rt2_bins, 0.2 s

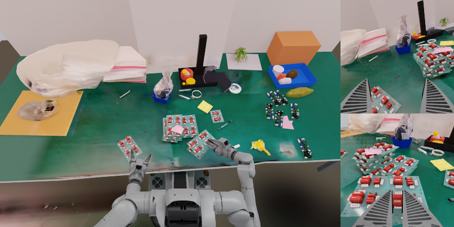R 471 -206 115, 65 53 -55, 63 -78 0, 21. L 362 251 197, 93 -1 -36, -12 -96 -26, 119. Camera -158 26 1384, 57 3 -82, 1 -100 -3

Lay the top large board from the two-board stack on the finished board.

0 122 143 143 131 124 132 225 128 148 137 128 128 137 2
